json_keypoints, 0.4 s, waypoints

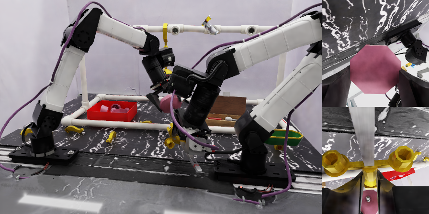R 56 -102 83, 18 35 -92, -38 89 26, 21. L 208 -57 132, -31 -51 -80, 9 -85 51, 74. Camera -589 -155 383, 94 15 -31, 16 -99 0
{"right": {"points": [35.0, -143.6, 193.1, 64.1, -119.5, 77.4, 48.6, -83.6, 88.1]}, "left": {"points": [245.6, 4.9, 227.5, 212.3, -97.2, 156.0, 203.5, -16.6, 107.5]}}

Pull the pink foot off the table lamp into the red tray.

{"right": {"points": [35.0, -143.7, 193.3, 61.3, -112.9, 79.6, 51.4, -90.0, 86.5]}, "left": {"points": [237.2, 81.9, 243.5, 259.1, 12.8, 139.8, 247.0, 89.1, 117.5]}}
